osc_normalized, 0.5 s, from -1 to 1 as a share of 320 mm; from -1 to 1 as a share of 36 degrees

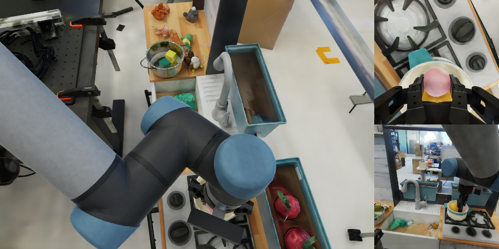R 657 -400 94, -2 -1 -100, -91 41 1, 38. Camera 580 -488 669, 3 46 -89, 100 -5 1

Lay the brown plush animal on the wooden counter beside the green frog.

[0.001, -0.001, 0.045, 0.000, 0.000, 0.001, -0.15]
